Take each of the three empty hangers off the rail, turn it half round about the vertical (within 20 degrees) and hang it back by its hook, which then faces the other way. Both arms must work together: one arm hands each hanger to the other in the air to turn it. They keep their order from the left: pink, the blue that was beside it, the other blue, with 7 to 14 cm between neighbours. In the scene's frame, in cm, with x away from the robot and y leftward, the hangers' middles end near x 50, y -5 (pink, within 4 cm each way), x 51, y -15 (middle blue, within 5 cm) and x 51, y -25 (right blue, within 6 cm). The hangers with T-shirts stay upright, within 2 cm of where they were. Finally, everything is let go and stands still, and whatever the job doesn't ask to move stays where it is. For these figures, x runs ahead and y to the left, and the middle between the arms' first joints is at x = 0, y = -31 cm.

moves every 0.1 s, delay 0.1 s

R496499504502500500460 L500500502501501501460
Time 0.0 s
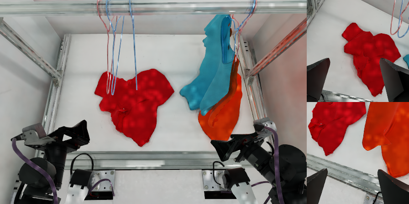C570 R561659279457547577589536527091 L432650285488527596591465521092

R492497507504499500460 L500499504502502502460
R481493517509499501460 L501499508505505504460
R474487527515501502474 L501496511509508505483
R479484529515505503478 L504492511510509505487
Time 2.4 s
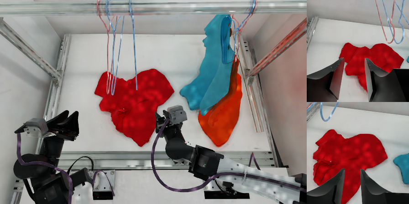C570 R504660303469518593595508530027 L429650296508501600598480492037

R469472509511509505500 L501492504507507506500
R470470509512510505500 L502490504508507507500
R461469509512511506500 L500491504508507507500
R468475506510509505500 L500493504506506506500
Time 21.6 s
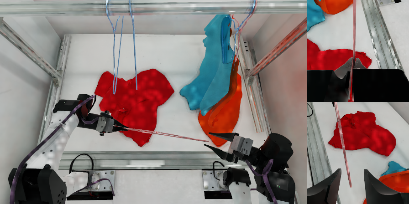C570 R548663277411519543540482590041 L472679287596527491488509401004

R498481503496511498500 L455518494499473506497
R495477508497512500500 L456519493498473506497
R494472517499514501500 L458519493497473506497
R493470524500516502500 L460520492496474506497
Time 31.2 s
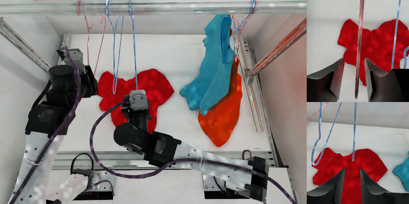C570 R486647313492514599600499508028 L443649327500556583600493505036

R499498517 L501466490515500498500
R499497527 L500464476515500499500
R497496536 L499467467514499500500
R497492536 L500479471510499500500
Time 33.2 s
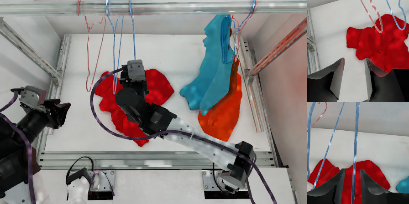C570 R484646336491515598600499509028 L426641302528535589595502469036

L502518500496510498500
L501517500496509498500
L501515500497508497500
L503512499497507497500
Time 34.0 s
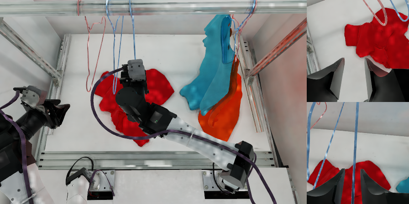C570 R484646336491515599600499509028 L424645303534538586592503462036

L505508499497503496500
L504508499497503496500
L503507499498502497500
L502505499
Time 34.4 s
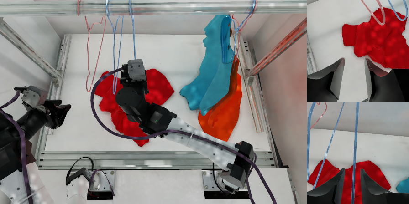C570 R484646336491515599600499509028 L425647303537538585592500460036

L501502499
hold
L500498500
L500498500
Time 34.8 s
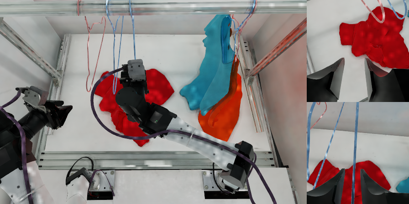C570 R484646336491515599600499509028 L425648303538539584591498459036

L500498500
hold
hold
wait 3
R500501500500500500472
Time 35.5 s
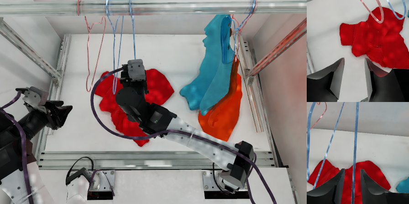C570 R484646336491515599600499509028 L425648303538538584591499459036

R500501500500500500472
R500501500500500500482
hold
hold
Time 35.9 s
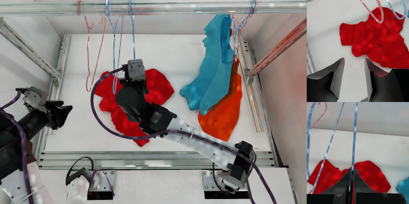C570 R484646336491515599600499509003 L425647303538538584591499459036

hold
R499494499503501500497
R498487499505502500497
R497480493508503501497
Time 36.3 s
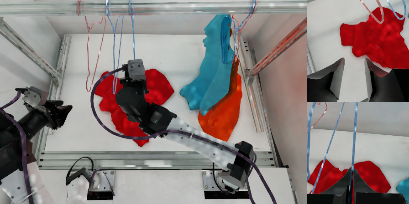C570 R484645336491514599600499509003 L425647303538538584591499459036

R497475488510505501497
R495476473509507501497
R495481461506508501497
R499488467504507501497
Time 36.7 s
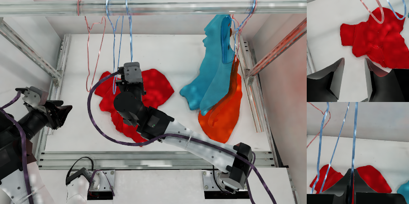C570 R481640332492507599600500508003 L425647303538538584591500459036

R511493467500504499497 L502500499499502500500
R524495468498502498497 L504499498500504500500
R531497468496500497497 L505499497500505500500
R543493469495496496497 L510497494500508500500
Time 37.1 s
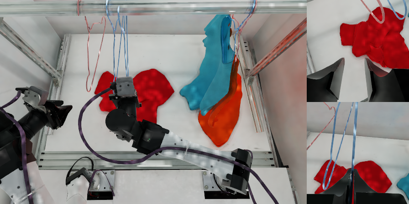C570 R479641322492507599600496508003 L425648303538538584591499459036

R548491471494491497497 L516494492501511499500
R548496476493489495497 L518492492502513499500
R548501481492485494497 L521490491503515499500
R544506483491483493497 L523490490503516499500
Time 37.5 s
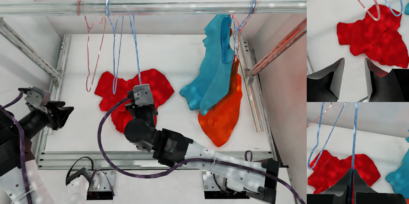C570 R492638313483513598598494518004 L427648302544539581588499453036

R542513488491484492497 L522490490503515499500
R543514488491483491497 L525490489503516498500
R543514486491480490497 L527490489504517498500
R538515486492481490497 L526490489503516498500
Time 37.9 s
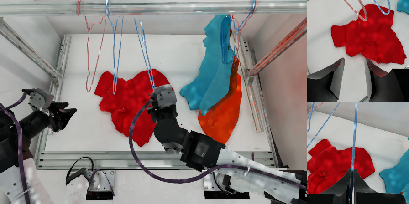C570 R503640311472520594595491530004 L430648300550539577584500445036

R540515484493479490497 L527490489504517498500
R538515482493477490497 L528490488504518497500
R532517483494479490497 L526491489503516497500
R533516481494478490497 L528491488503517497500
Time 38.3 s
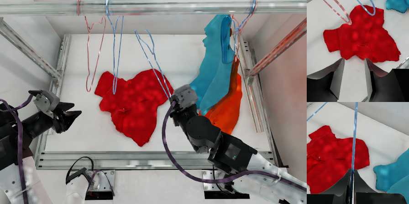C570 R516642308458528587588488546004 L435647299559538571576501436036

R532517477495475491497 L530490487504518497500
R526518480495478491497 L526490488504516497500
R528518475495476492497 L528490488504517496500
R525516471496472492497 L530491488504518496500
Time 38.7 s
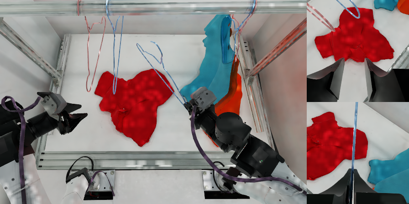C570 R527644304447534578578485560004 L441647297568537563568502426036

R518517476496476493497 L526491489503516496500
R521517473497475494497 L529491488503517496500
R517516469497470494497 L529491488504518496500
R518518466497466495497 L536491486504521495500
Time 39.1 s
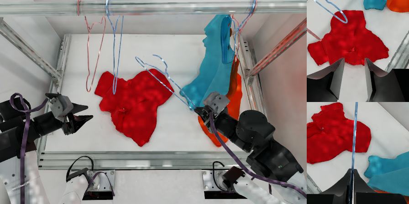C570 R535646300436538566566483573004 L447648295576537554557503418036

R520517466498465497497 L537492486505522495500
R509514464499461500497 L536492486504522495500
R501510465500461503497 L534492487504520495500
R494504469501467505497 L526492489503516495500
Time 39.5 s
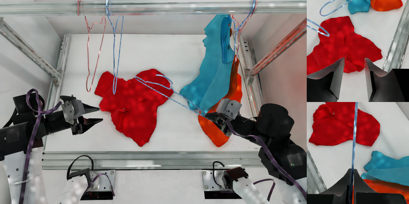C570 R545651295425543550547482586004 L456648293585535540541505409036

R490499475502470507497 L522491489503514494500
R489495479503474509497 L519491491503512494500
R492492482503478509497 L519492490502512494500
R493492484502481509497 L519492490502512495500
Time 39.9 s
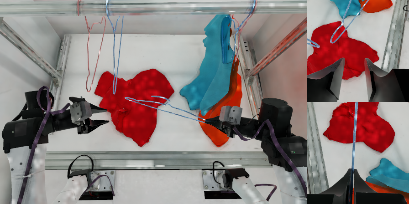C570 R544654291414541531526483595004 L461649292589534530530506405036

R493491484502485508497 L515491491502509495500
R492491485501486508497 L514492491501509495500
R492492486501487508497 L514491491501509495500
R492490486501487509497 L515491491501510495500
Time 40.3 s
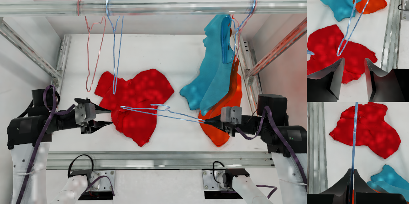C570 R543655290410539520515483597004 L464649291591534525524507403036

R493491487500489509497 L514491491501509495500
R494490487500492508497 L511489491501507494500
R495489488499494508497 L508488491501505494500
R495487489499496507497 L507488492500504494500
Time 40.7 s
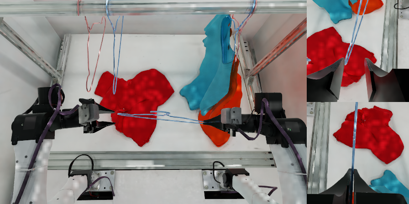C570 R543656289408537513506481598004 L466650291592534520519508402036

R495487490499497507497 L506489492500504495500
R495488490498497507497 L506489492500504495500
R496489491498498507497 L506490493500503495500
R497491493498499505497 L504494495499502496500
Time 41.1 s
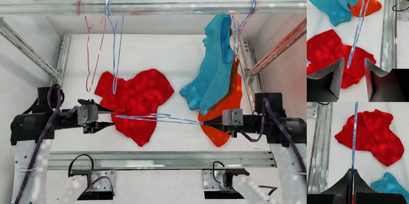C570 R542654288407534511505482598004 L467648290593531518517508402036

R498495496499499503497 L503497497
R498498498 L501499498
hold
hold
